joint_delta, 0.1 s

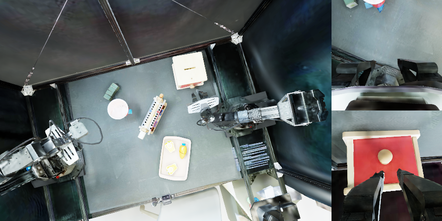R joints -6 -17 62 -59 53 -54, 172 -271 96, 70 7 -71, -4 100 6, 14. L joints 19 -32 27 1 89 -5, 74 279 253, 4 -9 -99, -92 -39 0, 39. Camera 41 -83 1002, 9 -3 -100, -25 -97 0

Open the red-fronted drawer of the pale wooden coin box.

R484524496486492511531 L500500500500500500501
